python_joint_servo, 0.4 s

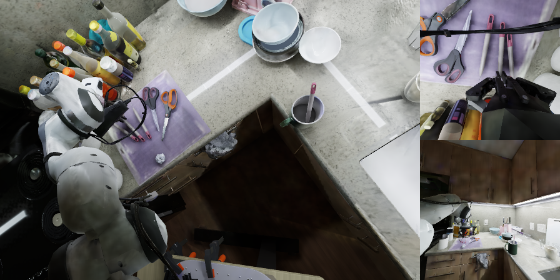R joints 13 58 27 -64 -22 117 -8, 658 387 33, -4 4 -100, -74 67 6, 12. Camera 450 -201 852, 14 26 -96, 3 -97 -26
arm.servo_j([0.234, 1.018, 0.463, -1.109, -0.380, 2.046, -0.145])
arm.gripper.move(0.012)

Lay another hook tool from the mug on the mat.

arm.servo_j([0.276, 1.052, 0.426, -1.074, -0.423, 2.064, -0.116])
arm.gripper.move(0.000)
